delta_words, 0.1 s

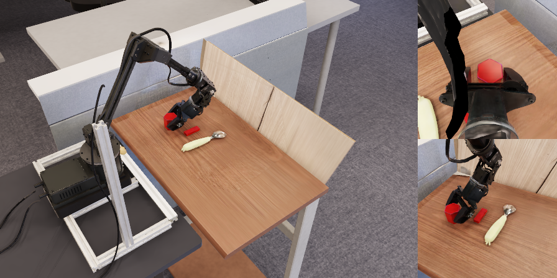R -117 771 947, -71 71 -5, -6 0 100, 51. Camera 798, -1 67 75, 100 1 0

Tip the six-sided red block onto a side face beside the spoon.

R right 0 tipaway 0 close 40
